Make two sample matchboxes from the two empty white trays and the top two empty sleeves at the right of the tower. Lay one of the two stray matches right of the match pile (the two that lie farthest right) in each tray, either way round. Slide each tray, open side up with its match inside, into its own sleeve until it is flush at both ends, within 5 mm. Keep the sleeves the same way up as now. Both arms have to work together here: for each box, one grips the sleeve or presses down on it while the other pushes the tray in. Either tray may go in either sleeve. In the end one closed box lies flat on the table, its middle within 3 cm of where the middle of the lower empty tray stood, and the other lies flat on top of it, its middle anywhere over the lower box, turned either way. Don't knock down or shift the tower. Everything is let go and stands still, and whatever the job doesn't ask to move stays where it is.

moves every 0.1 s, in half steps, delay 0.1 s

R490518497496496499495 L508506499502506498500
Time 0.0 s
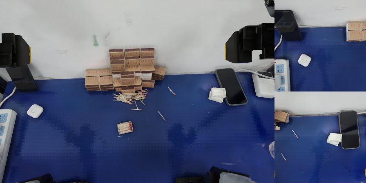C562 R566575314498588548600500504093 L428576310497589546600500506093

R478534495494492497495 L518514500502512496500
R465558491490486497487 L528522500505520495500
R457562492493482495489 L540518501511526495500
R461552493497484494494 L544510502517530494500
R464550495497484492488 L552508505521534495492
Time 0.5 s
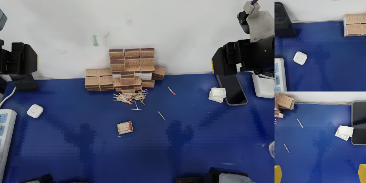C562 R560586312493592539599502513079 L430582309501590543600498501093

R464552497497484490488 L554510507521538493492
R462558495495484489494 L560516508521542491495
R476536499501490492500 L545506510519532492500
R478536499501492494488 L545506508519532492495
R474542499501492494488 L551506509521536493500
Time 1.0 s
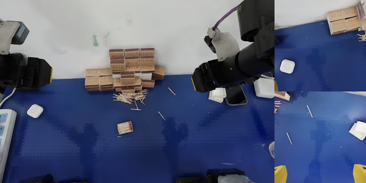C562 R551599309492595530596500526064 L438589309513588546599494484084

R463560493495486493494 L558514505521540491500
R474540497499492494500 L546504506519532492500
R476540501499492494488 L545502508519532492500
R471550502497492494488 L551504509521536493500
R462570497491488493494 L560516504521540491500
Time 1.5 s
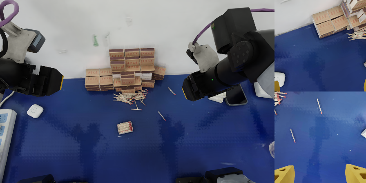C562 R545608308491596525593499536047 L444594309524585547595491469081

R474554499493492493500 L548506502519532492500
R476554501493492493488 L548502504519532490492
R469556502493492493488 L552502507521536491492
R460574497489488493494 L558514503522540489500
R474556497493492493500 L546506502519532490500
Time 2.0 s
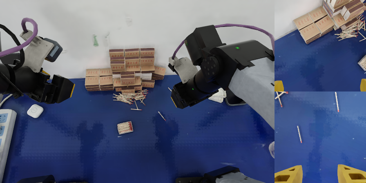C562 R537620306491598517589500546033 L452600309535582545587489453073

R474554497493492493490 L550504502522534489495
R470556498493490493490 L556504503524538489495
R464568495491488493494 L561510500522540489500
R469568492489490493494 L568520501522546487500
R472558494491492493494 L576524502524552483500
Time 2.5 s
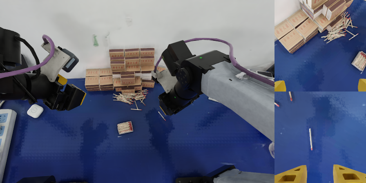C562 R530633304493599508583501555022 L460606308546578542577488437069

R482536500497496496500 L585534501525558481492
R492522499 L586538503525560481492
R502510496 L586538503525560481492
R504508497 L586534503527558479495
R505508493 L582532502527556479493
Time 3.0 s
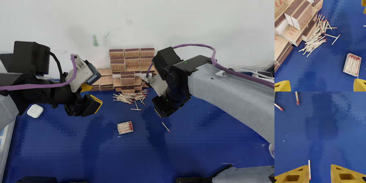C562 R526638305493600507581502559018 L473617308563572530553488416058

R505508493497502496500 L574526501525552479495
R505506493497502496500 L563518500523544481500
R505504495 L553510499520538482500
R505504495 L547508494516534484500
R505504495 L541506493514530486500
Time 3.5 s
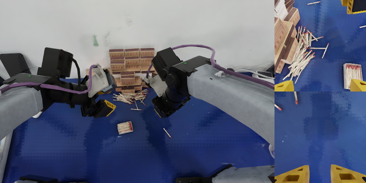C562 R526638304494600506582501558018 L484624308573565519530493405053

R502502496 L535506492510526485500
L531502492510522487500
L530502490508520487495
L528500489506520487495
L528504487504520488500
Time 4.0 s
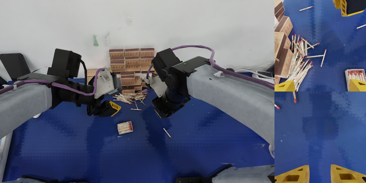C562 R527639304495600506582501558018 L488627309577562514520497402049

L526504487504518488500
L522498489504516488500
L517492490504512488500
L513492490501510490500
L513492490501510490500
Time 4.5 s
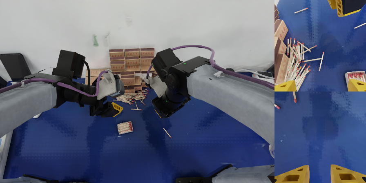C562 R527639304495600506582501558018 L490629308578561511515498401048

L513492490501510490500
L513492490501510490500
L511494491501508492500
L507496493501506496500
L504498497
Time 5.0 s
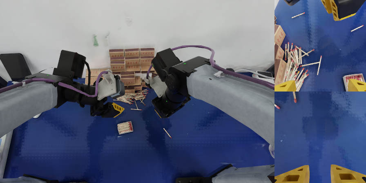C562 R527639304495600506582501558018 L491628308581558509512499401048

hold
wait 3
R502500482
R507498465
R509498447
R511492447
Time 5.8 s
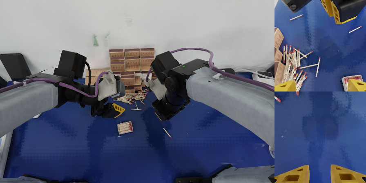C562 R527640301496600504581501559018 L492628307581558508510499401048

R508488455504504502500
R509490463504506502500
R508494473
R507494477
R505496480
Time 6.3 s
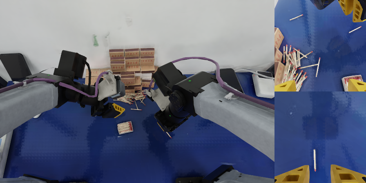C562 R528639293495600504581501558018 L492628307581558508510499401048

R507496479
R507494479
R507494479
R507494479
R506496485
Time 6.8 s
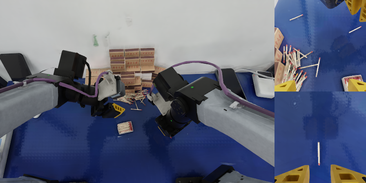C562 R529639289495600504582502558018 L492628307581558508510499401048

R505496491
R504496497
R504496497
R504496497
R502496496
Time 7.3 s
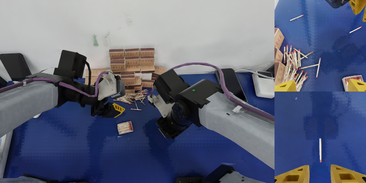C562 R529639288495600505582502557018 L492627307581558508510499401048

R502498498
hold
hold
hold
R500520502
R500536500
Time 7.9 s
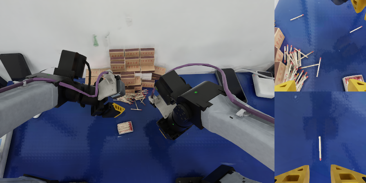C562 R530639287495600505582501557018 L492628307581558508511499401048

R499544504
R492540513504498502500
R487534523508498503500
R487530525508498503500
R487526523508498503500
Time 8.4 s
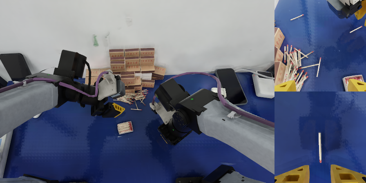C562 R531645285497600502582501557018 L492628307581558508511499401048

R487524521506498503500
R488524519505498505500
R488524517506498503500
R488522517504498502500
R488516517
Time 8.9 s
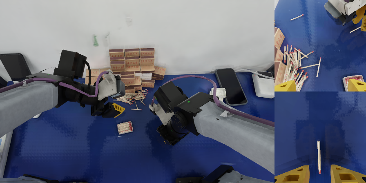C562 R531649285497600503582501557018 L492628307581558508511499401048

R490512517
R490508515505498505500
R492508515
R492508513
R492506513
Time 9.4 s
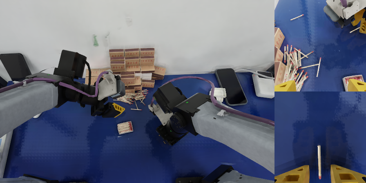C562 R531650286497600504582501557018 L492628307581558508511499401048

R493504511
R495504507
R498502504
R498502504
R496502503
R496502503
R496502503
R496502503
R496502501
R496502501
R496502503
R498502504
R498502504500500500495
R496502501500500500495
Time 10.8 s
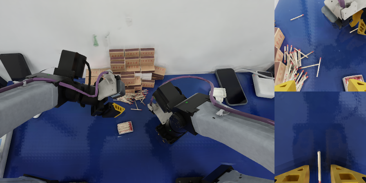C562 R530650287496600505582500558017 L492628307581558508511499401048

R498502502500500500493
R500502502498500500494
R500502500498500500495
R500502498498500500495
R501502496498500500495
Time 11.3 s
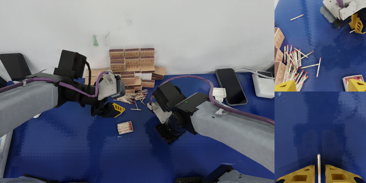C562 R529650288495600506582500558004 L492628307581558508511499401048

R502502496
R501502494
R501502494
R501502494
R503480494498500500506
R505458493
R518448504498494500500
R528438514500490500500
R551446531502482500500
